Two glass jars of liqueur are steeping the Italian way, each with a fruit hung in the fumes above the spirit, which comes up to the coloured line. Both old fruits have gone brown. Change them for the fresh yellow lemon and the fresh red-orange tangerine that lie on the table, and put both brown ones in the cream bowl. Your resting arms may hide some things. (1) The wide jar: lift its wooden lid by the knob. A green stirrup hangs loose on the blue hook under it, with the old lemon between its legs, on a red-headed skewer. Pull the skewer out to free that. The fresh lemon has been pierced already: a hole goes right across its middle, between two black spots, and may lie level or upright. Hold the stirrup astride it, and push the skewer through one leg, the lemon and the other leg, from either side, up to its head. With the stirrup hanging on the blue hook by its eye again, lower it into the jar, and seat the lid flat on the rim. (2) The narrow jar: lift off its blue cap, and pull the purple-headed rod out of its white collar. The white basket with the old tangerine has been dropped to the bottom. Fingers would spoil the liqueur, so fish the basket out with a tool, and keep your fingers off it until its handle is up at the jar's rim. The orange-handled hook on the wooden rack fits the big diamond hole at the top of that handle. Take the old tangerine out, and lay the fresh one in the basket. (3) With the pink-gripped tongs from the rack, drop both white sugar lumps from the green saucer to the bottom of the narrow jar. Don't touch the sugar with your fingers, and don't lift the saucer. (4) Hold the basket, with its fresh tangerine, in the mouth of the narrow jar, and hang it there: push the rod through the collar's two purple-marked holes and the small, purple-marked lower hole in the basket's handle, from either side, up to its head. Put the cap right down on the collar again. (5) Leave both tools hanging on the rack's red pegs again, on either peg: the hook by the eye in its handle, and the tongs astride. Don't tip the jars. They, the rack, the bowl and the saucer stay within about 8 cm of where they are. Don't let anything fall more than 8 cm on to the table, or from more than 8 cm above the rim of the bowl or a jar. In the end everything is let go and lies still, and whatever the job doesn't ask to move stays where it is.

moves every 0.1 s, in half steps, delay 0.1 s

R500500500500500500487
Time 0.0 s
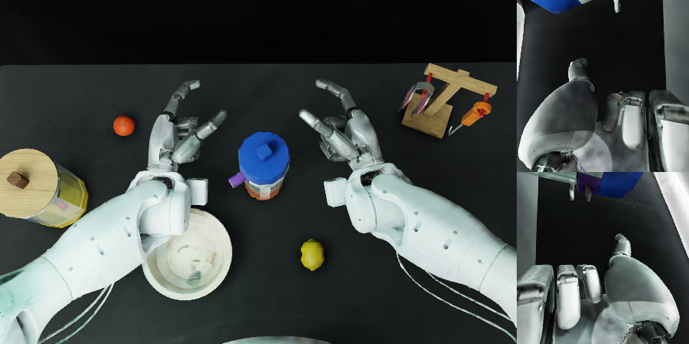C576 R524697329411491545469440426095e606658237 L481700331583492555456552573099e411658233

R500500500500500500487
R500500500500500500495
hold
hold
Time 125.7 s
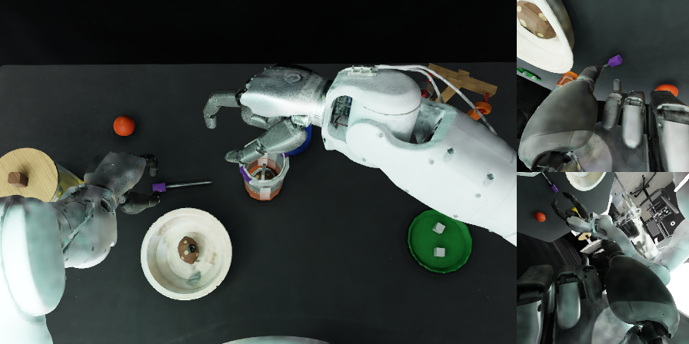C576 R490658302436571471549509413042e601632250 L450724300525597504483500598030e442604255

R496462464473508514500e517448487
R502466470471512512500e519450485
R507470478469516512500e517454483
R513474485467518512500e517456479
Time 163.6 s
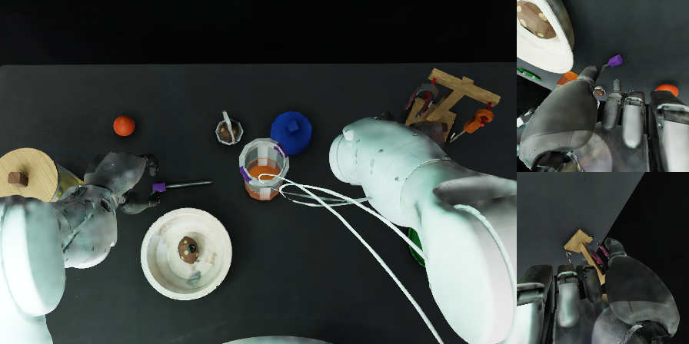C576 R569702321501590544405487530057e552595255 L450724300525597504483500598031e442604255

R507506514
R509506519
R511508523
R513508523
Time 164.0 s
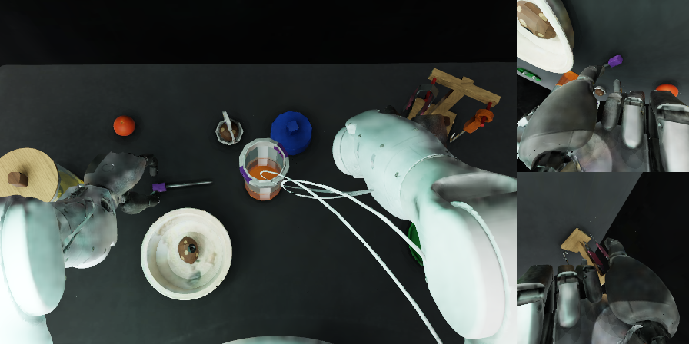C576 R570703325501590544406487530057e552597256 L450724300525597504483500598031e442604255

R511508521
R511508521
R511508523
R511508523
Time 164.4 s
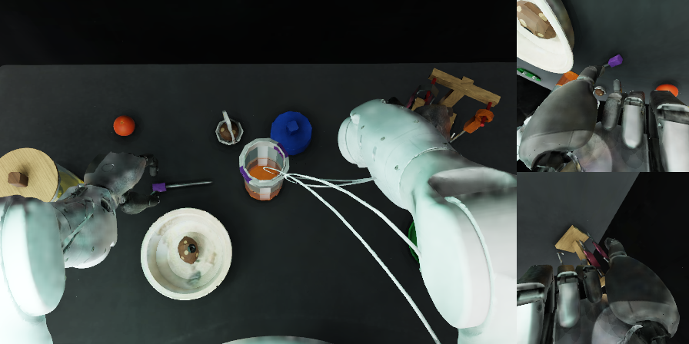C576 R573705330501590544405487530057e552601257 L450724300525597504483500598031e442604255

R511506521
R509506519
R507506514
R507506510
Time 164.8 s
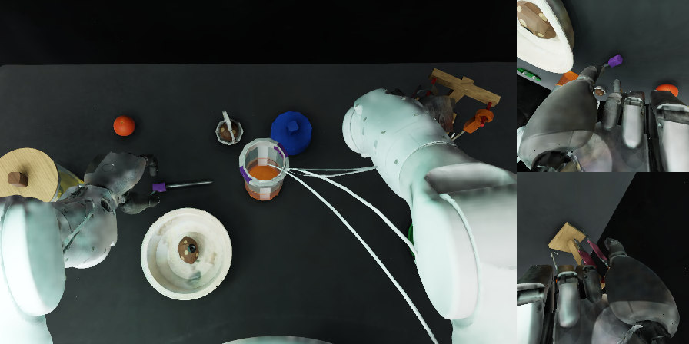C576 R575706334501590544405487530057e552604258 L450724300525597504483500598031e442604255

R504502506
hold
R500500500500500500460
R500500500500500500460
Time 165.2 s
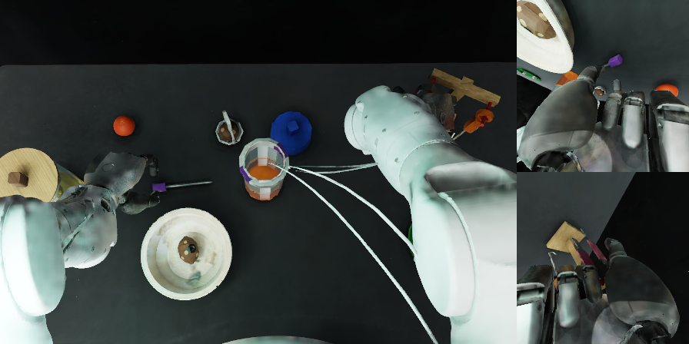C576 R575707335501590544406487530057e552605259 L450724300525597504483500598031e442604255

R500500500500500500466
R500500500500500500484
R500500500500500500484
R500500500500500500484
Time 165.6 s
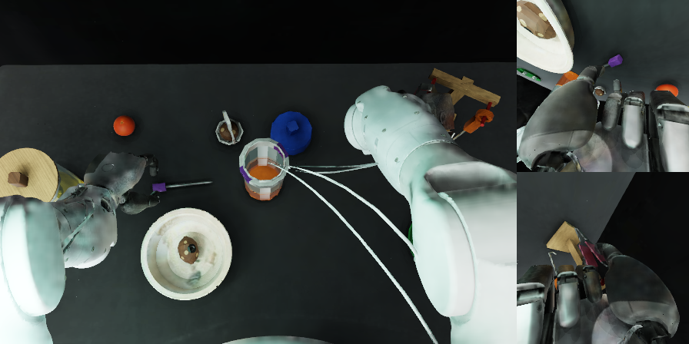C576 R575707335501590544406487530018e552605259 L450724300525597504483500598031e442604255

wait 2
R496490494
R493478488
R491480481
R489490477
R487494477
